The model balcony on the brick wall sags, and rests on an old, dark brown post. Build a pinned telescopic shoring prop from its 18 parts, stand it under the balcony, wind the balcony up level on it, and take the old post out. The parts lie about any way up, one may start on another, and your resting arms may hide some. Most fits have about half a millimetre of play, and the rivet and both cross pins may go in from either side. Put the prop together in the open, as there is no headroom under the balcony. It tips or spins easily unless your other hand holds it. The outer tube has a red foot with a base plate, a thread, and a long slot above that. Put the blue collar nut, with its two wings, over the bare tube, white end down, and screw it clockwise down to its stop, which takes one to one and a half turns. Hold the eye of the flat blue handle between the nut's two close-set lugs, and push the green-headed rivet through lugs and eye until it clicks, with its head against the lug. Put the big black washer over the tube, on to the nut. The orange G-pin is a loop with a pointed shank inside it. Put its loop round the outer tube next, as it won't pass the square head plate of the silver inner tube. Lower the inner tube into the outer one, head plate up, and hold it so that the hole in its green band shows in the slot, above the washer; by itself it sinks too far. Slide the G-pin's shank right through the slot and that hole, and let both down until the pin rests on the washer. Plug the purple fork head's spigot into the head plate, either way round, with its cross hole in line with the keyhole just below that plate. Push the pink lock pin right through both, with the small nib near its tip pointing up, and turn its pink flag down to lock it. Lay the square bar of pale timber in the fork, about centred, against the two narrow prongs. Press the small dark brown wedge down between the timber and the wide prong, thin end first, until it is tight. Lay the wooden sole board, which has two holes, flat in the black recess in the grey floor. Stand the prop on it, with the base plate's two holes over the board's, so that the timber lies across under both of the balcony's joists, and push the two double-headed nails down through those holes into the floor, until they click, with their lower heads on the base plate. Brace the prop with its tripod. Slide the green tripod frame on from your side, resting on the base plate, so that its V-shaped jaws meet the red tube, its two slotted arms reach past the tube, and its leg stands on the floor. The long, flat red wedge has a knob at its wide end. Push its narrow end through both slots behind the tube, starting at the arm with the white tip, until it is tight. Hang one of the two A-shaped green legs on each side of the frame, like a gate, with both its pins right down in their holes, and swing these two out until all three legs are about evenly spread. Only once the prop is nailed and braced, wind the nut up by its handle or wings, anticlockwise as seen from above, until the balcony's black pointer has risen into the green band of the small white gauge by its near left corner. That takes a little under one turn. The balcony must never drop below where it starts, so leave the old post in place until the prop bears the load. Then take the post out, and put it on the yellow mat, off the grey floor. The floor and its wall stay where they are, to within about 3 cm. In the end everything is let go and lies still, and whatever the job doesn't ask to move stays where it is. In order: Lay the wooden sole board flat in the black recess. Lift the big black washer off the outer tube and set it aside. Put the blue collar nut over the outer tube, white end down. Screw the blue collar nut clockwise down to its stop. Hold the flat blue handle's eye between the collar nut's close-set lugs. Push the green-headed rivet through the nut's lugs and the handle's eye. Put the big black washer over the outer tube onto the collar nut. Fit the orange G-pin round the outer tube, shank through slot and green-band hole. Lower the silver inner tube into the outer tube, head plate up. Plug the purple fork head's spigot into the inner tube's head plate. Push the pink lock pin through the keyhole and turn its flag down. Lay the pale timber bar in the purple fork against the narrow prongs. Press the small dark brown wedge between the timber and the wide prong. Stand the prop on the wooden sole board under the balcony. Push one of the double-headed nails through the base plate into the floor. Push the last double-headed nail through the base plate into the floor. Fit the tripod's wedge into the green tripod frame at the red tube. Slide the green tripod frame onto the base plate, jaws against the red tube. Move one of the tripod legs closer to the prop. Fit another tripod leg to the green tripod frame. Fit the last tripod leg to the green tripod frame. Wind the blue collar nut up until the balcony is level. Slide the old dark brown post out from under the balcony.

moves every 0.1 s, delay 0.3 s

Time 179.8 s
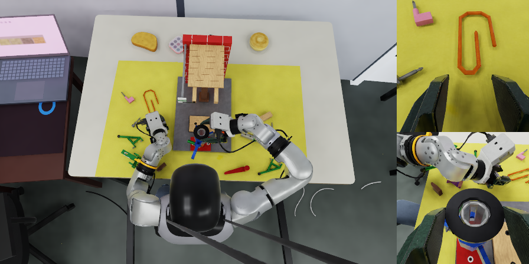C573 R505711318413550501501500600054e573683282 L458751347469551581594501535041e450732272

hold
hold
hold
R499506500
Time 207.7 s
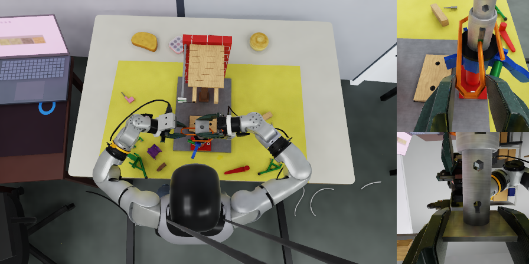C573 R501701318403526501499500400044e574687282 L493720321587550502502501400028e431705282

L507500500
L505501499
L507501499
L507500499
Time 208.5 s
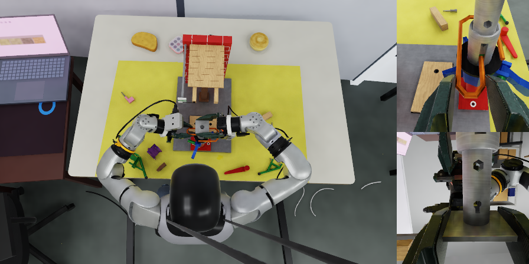C573 R501701318403526501499500400044e574687282 L498720321587550502502501400028e433706285

L501500500
hold
hold
R500503500 L502502500
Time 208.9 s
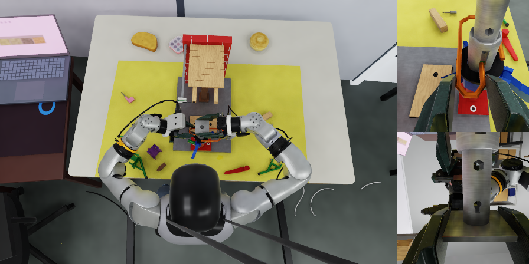C573 R501701318403526501499500400044e574687282 L500720321587550502502501400028e434706285

R500506500 L504503500
R500506500 L505505500499500500490
R500504500 L505505500
R500503500 L503504500
R500503500 L501503499
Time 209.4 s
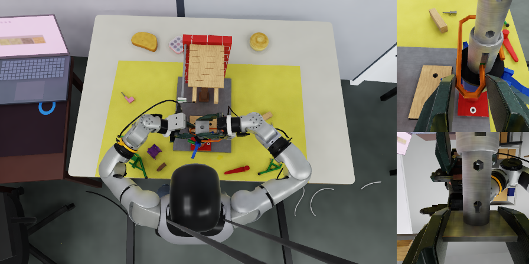C573 R502701318403525501499500400044e574687282 L501720321587550502502500400028e435706286

R499502500 L500503499
R499502500 L500503499
R499502499 L500502499
L500502499
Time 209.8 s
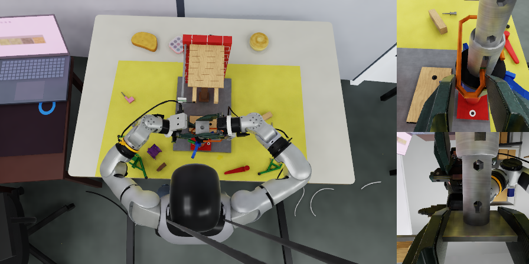C573 R502702318403526501499500400044e574687282 L502721321587549502502500400028e435707286

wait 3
R500500500500500500514 L499501500499501501514
R500500500500500500508 L499500500499501500508
R500500500500500500506 L500500500500500500505
hold
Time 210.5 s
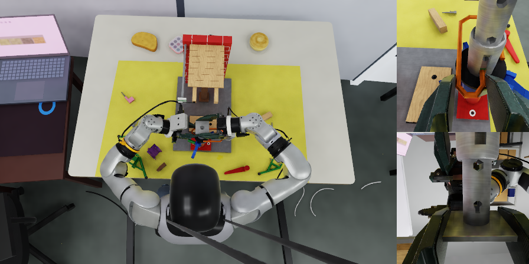C573 R502702318403526501499500400045e574687282 L502721321587550502502500400028e435707286

hold
hold
hold
hold
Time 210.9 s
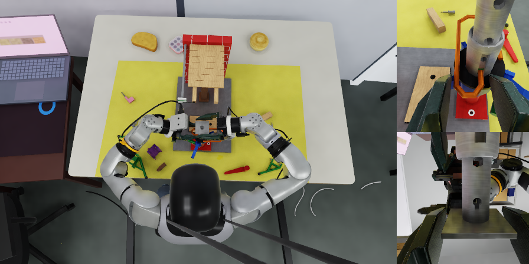C573 R501702318403525501499501400052e574687282 L502721320587550501501499400036e435707286

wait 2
R507499500 L490495501
R513497500 L480489501
R515496500 L474488503500496500500
R514495501 L474487505501492498500
R509487500501505497500 L474491508502486497500
R505478499501510493500 L474493511503482497500
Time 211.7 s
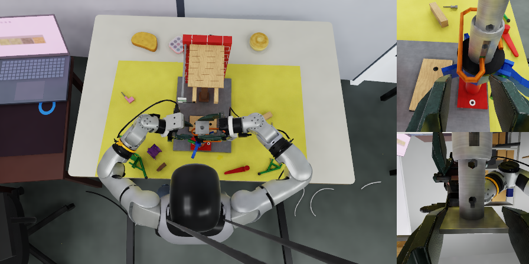C573 R504702317403526500500500400052e575686280 L497721321585552503504500400036e433705284

R493473496500514489500 L474493513503480497500
R484474495499516487500 L473493514503479497500
R479487495496517485500 L472493514503478497500
R478500496494518484500 L472494515503478497500
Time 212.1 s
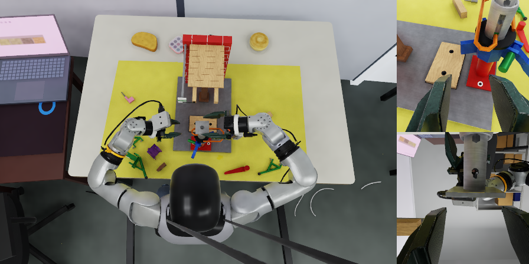C573 R506695318405531508492503400052e575682278 L486720324583552519523500403036e428704277

R476513496491517483500 L472493515503478498500
R477518496491517483500 L471493515503478498500
R477525497490517483500 L470494515503478498500
R478527500490518483500 L470494515503478498500
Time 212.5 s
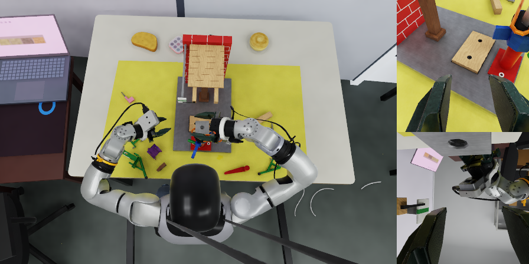C573 R498689316415546525474505403052e571675281 L475721329575551542549501413036e424703270

R477528501490518483500 L470494515503477498500
R478528502490519483500 L469495515503477499500
R478528503490520484500 L469496514503477499500
R478528504490520485500 L469497514503478499500
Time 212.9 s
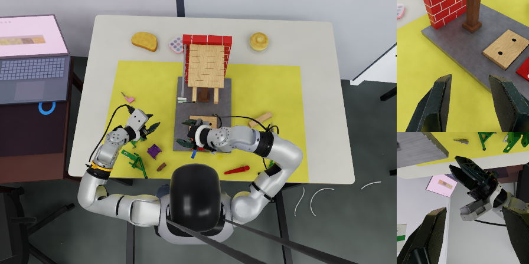C573 R487696313432565533460505408052e559668290 L464721334560550562571502430036e423704265

R478528504491520485500 L468497514502478498500e504512499
R478528504491520485500 L467498514502477498500e505513502
R481529503491519485500 L466499513501477499500
R483531503491518486500 L468499513502478500500
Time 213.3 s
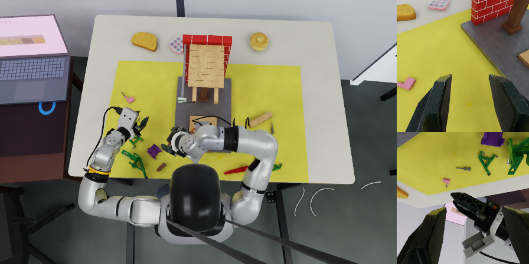C573 R477706310453581536446506416052e541663295 L453721338541548578588504452036e423706262

R490522505494513491500 L478499509501485499500
R496524504494509494500 L481500508501487499500
R501530502493505495500 L480500508501487499500
R501539498491504494500 L479500509501485499500
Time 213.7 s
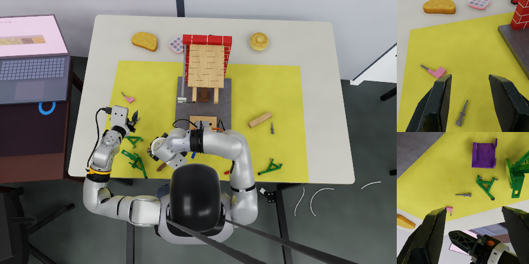C573 R468717307475591532434508425052e523665295 L442722343519546587597504477036e424710263

R502525502495503497500 L485500506501490499500
R500525504495499497500e494521505 L485501506501490499500
R498531504493496497500e490527504 L482503507501487499500
R496536504491494497500 L479504508502485499500
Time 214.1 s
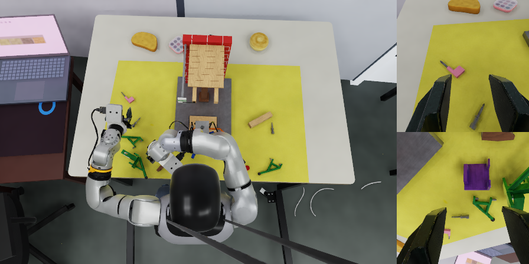C573 R467727305483596523431505428052e516671295 L436722345505546589600503493036e426712265

R498520507496496498500 L475511510501483500500
R503508510 L472515511501481501500
R504501508 L478511509502485501500
R504502506 L484513506502489501500
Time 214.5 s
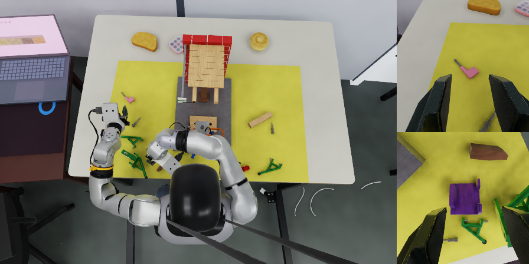C573 R465737303484598512435498424052e513679296 L431724347494546589600502506036e427714266

R503501506 L488513505502492501500
R503501505 L490514505501494501500
R503501505 L491512504501495501500
R502501503 L494509503501496501500
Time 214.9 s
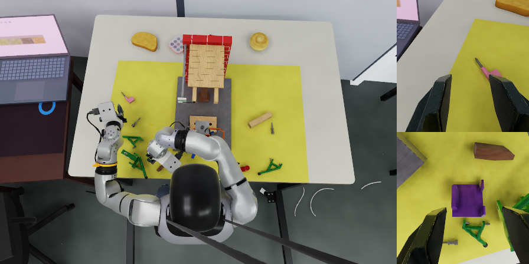C573 R466739304485598511437498423052e512680296 L423730349477545586597501525036e430717268

R501500502 L496507503502497501500
L496506503501497501500
L496505503501497501500
L497505503
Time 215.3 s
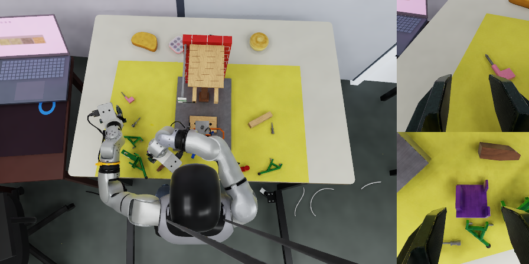C573 R466739305486598512436500423052e512680296 L420735350471545584595501532036e432719269

L497504504502498502500
L499501504
L501498503
L502496503
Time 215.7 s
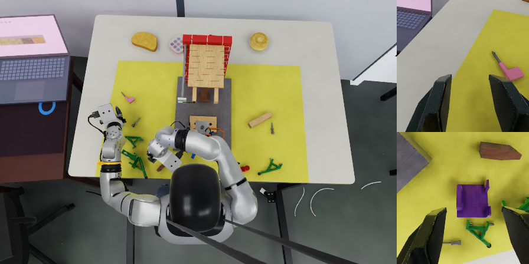C573 R466739306486598512436500423052e512680296 L418738350468546583593502536036e433721269

L502496503
L502496503
L502496503
L502497502
L501498501
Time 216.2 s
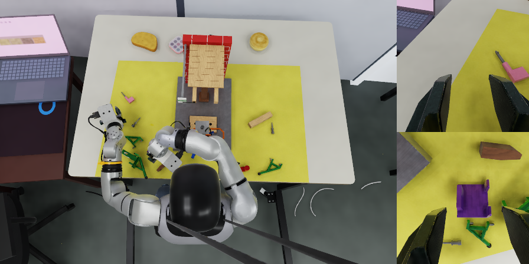C573 R466739306485598512436500423052e512680296 L418739351466545583593502537036e433721269

L501498501
hold
R497511501
R496520503499501501500
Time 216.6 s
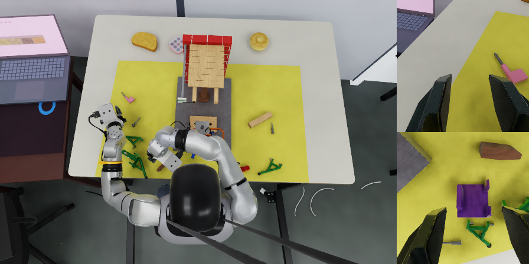C573 R466739306485598512436500423052e512681296 L418738351466544583593502536036e433721269

R496519504
R496516504
R496516502
R497516502
R498513503
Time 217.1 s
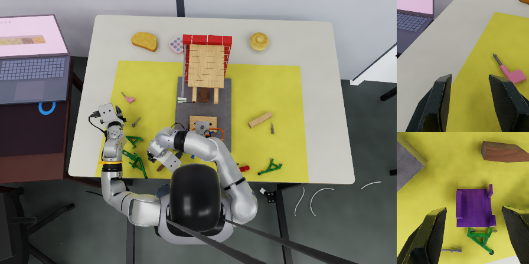C573 R465744306485598511435499424052e511684296 L418738351466544583593502536036e433721269

R498510501
R498510501
R499510500
R499510500499500500500
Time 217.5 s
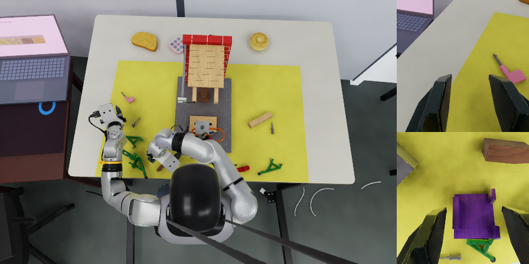C573 R464749307484598511435498424052e509687295 L418738351467544583593502536036e433721269

R499510500
R499508500
R500505500
R501502499
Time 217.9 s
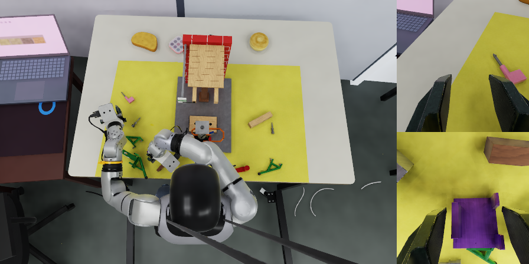C573 R463752307484598511435498424052e507689294 L418738351467544583593502536036e433721269

R500502498
R500502497
R501502499
hold
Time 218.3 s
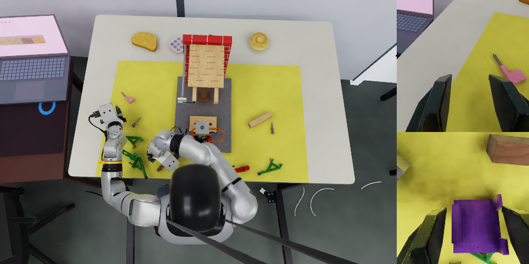C573 R463753308484598511435498424052e507690293 L418738351467544583593502536036e433721269

hold
R500500499500500500460
R500500499500500500460
R500500500500500500460
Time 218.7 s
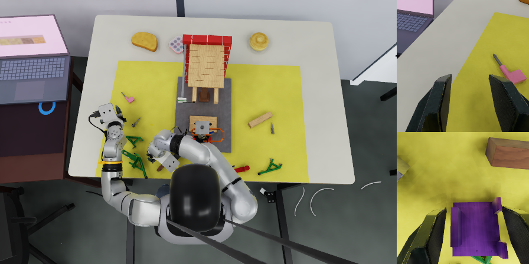C573 R463753308484598511435498424052e507690293 L418738351467544583593502536036e433721269

R500500500500500501460
R500500500500500500460
hold
hold
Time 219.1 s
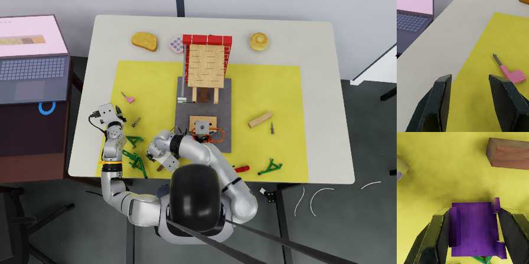C573 R463753308484598511435498424043e507690293 L418738351467544583593502536036e433721269

hold
hold
R500486500
R500473500500501501490
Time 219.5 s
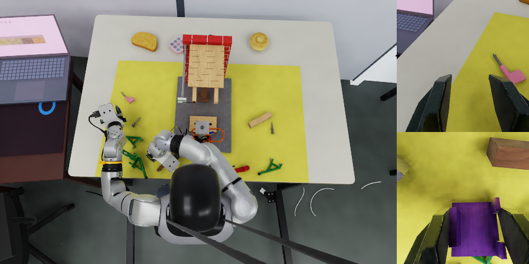C573 R463753308484598511435498424043e507690293 L418738351467544583593502536036e433721269

R502462499497505502490
R504459497494508503490
R504462496493508503490
R504462496492509503490
R504460496492511503490
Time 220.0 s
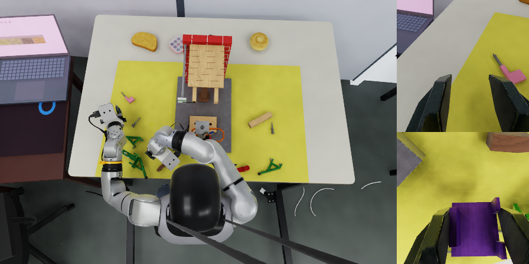C573 R464746309484598512434498425043e509686295 L418738351467544583593502536036e433721269

R505457497492512504490
R507457497491514505490
R508457498489517506490
R505470497491512505490
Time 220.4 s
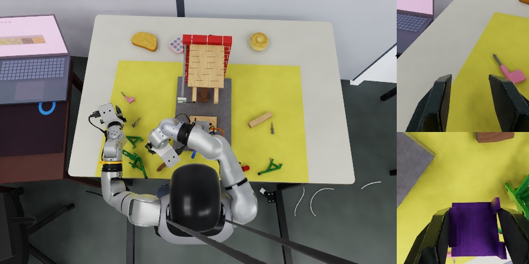C573 R467731309483598506424491436043e514678296 L418738351467544583593502536036e433721269

R505473496491513505490
R507472498490515505490
R510468500489519506490
R509470498488519506490
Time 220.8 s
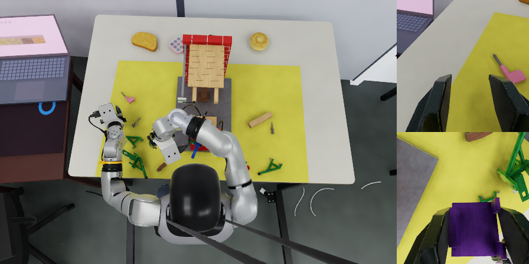C573 R470719309480598500414482452043e520672297 L418738351467544583593502536036e433721269

R508474498489517505490 L511493505499494499500
R506477497490515505490 L523486511499489498500
R505480498492513505490 L529484513498487497500
R506481499493513505490 L527505510496487498500
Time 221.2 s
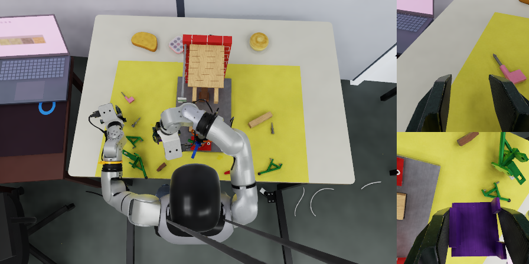C573 R474710310474596493407474475043e526669298 L418738352465544583593503537036e434721271

R506481499492513504490 L525523509496487499500
R506482499492513504490 L523532508496487499500
R505482498493512505490 L518531509498488501500
R505482499493512505490 L517533508499490501500
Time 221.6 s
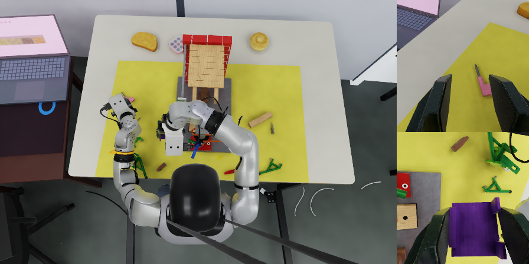C573 R477705311469595489405469494043e531666297 L429734357456546577587500550036e442722280

R505483499493512505490 L516536508499491501500
R502487498495508503490 L511523506500494501500
R505484498494511504490e509489493 L505510503500498502500
R507481499492515505490e512488491 L503501502
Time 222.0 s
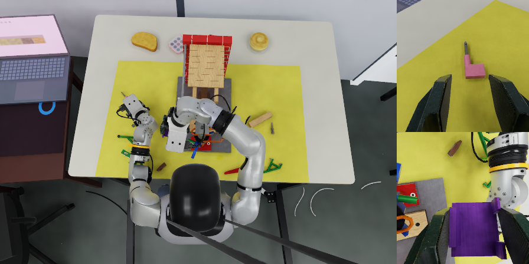C573 R480701311465593487407466510043e535665297 L435745359447549569580500561036e452725284

R510479500489519506490 L506499502
R510480500488520506490 L506499502
R510479500488520506490 L506498502
R511478500488519505490 L504499502
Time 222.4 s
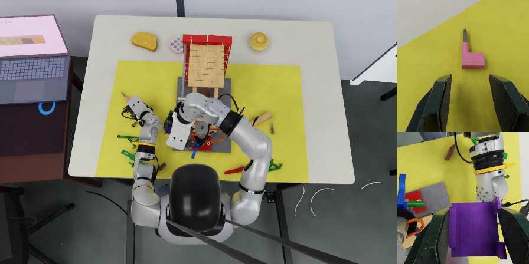C573 R482696312460590486410464526043e539662295 L436751360443549565575501566036e456725285

R510479500488519505490 L503499502
R511479501489520505490 L502499501
R511480501489520506490
R511481501489520506490
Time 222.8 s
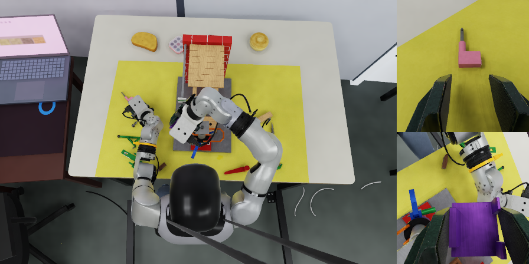C573 R487689313450585485424465555043e545659291 L437751360443549566576501565036e456725286

R510483501489519506490
R511484501489519505490
R511487501488520505490
R511489501488520505490
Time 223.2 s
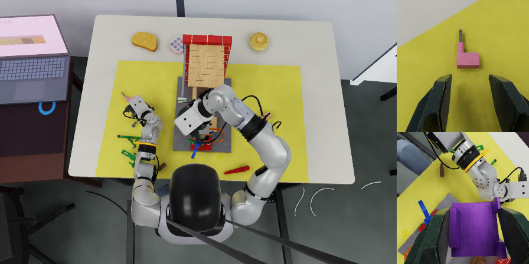C573 R491683314442580487442470576043e550657288 L438750360443548567576501564036e456725286

R511494501489520506490
R511497502489520506490
R511506501489519505490
R509512501490517504490
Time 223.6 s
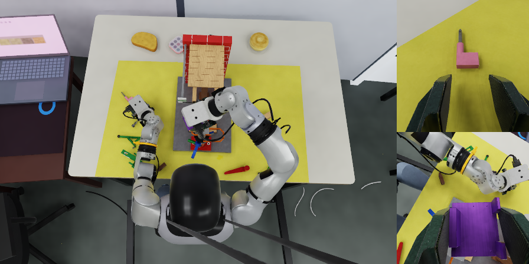C573 R495679315435576492464479591043e554656284 L438750360443548567577501564035e456725286

R506513500493512503490
R504512500494509502490
R503510500496507502490
R503508500496506502490
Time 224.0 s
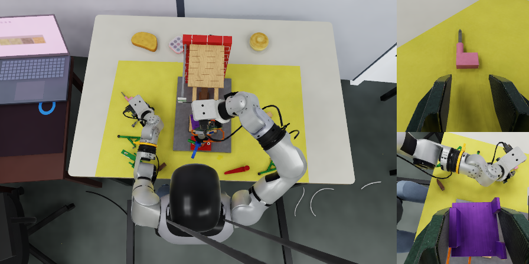C573 R500682316430572499487489599043e559657282 L438750360443548567577501564035e456725286

R502507499497505502490
R502506500497505502490
R502506500497505502490
R502506500497505502490
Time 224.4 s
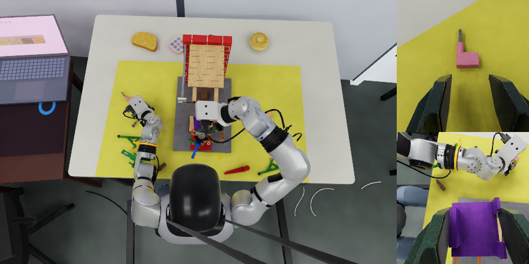C573 R501686316429571501496494600043e561659281 L438750360443548567577501564035e456725286

R501504500498503502490
hold
hold
R499497499
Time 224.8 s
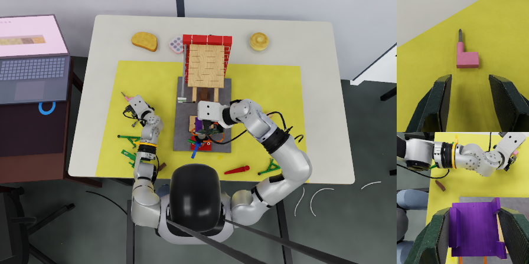C573 R502688317429570503502498600043e563660280 L438751360443548567577501564035e456725286

R499497499
R499498499
R499498500
R499498500
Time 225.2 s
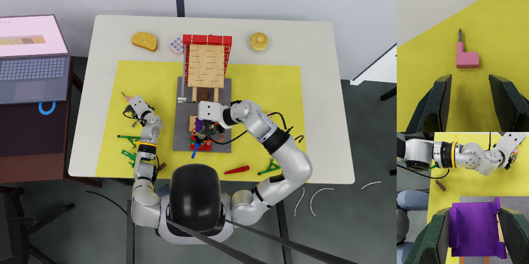C573 R503689317428569503503499600043e563660280 L438751360443548567577501564035e456725286

hold
hold
hold
L495503505
